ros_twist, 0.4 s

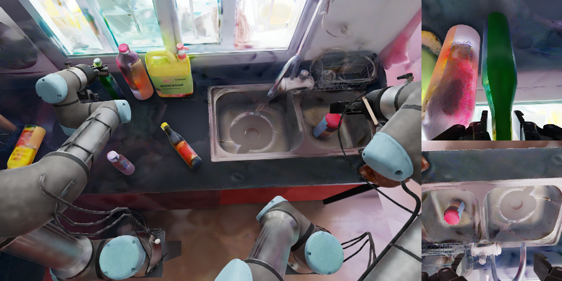R 373 -360 412, 46 2 -89, 1 100 3, 87. L 683 466 257, 79 -4 -62, 5 100 0, 37. Camera 38 22 987, 40 1 -92, -2 -100 -2

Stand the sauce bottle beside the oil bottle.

right_twist: {linear: {x: 0.000, y: 0.000, z: 0.000}, angular: {x: 0.00, y: 0.00, z: 0.00}}
right_gripper: {position: 0.087}
left_twist: {linear: {x: 0.006, y: 0.001, z: -0.008}, angular: {x: -0.01, y: 0.00, z: 0.00}}
left_gripper: {position: 0.000}
